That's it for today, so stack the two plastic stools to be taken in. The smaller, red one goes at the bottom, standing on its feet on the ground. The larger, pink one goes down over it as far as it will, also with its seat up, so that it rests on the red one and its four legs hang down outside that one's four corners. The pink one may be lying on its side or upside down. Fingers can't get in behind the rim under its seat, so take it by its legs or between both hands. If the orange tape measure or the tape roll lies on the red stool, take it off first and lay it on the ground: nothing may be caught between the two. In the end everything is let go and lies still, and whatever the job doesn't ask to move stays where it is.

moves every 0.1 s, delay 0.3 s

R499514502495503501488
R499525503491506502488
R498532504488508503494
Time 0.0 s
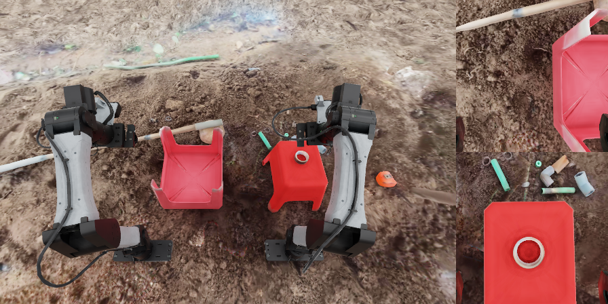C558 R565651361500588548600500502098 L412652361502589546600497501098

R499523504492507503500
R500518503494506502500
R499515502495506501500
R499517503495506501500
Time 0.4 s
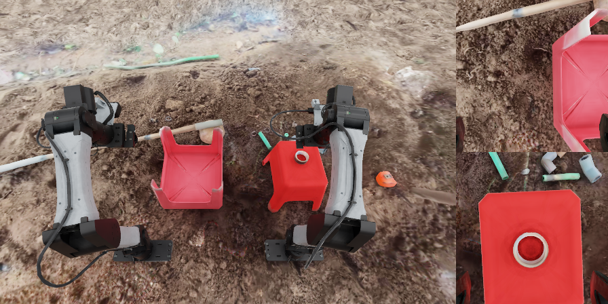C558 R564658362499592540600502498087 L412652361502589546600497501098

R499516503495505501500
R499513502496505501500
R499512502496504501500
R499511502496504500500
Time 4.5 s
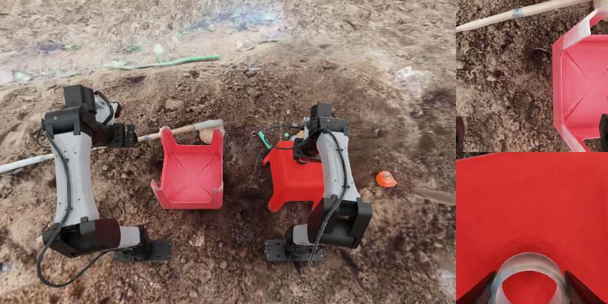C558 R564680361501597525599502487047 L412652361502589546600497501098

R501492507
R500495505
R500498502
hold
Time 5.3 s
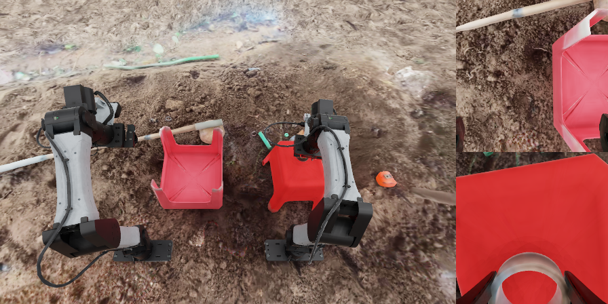C558 R564677363501596528599503488047 L412652361502589546600497501098

R525478486503507499490
R534480481504510498490
R534486478506510497490
R533492475505510497490
R521497480503506498490
R520506479501506499490
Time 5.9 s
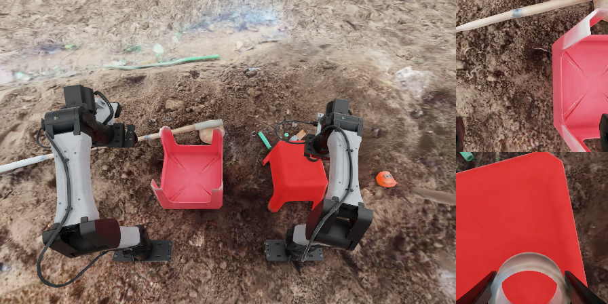C558 R573673359504596529597502477047 L412652361502589546600498501098

R523511476500508500490
R529512472500510499490
R518508479501506499490
R516511479500506499490
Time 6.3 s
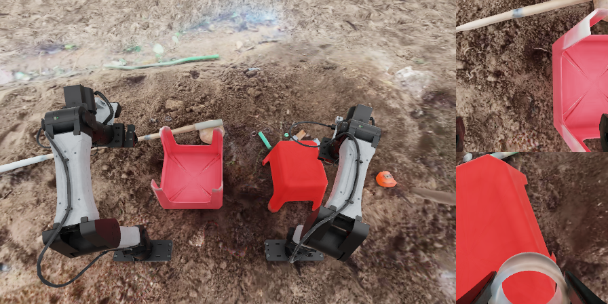C558 R583671354510594533594501466047 L412652361502589546600498501098

R519514476500507500490
R525518471499510500490
R516515478499506500490
R513517478498505501490
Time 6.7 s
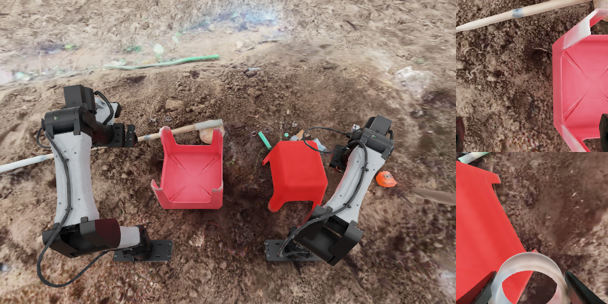C558 R593673347515593532590500456047 L412652361502589546600498501098

R515520476498506501490
R519523471498508501490
R511519478498504502490
R510521478498504502490
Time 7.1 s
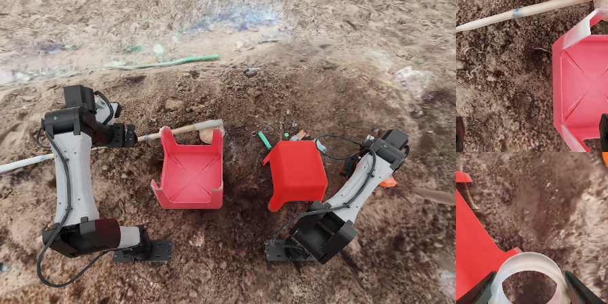C558 R602676340519594529584500446047 L412652361502589546600498501098

R513524477498504503490
R516530471496506504490
R509525480497504504490
R508527479497503505490
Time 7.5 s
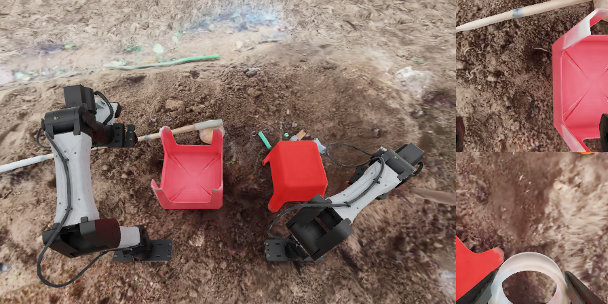C558 R609681332522594527579499439047 L412652361502589546600498501098

R511528477498504504490
R515534471497505505490
R506528480498503505490
R505528480498502505490
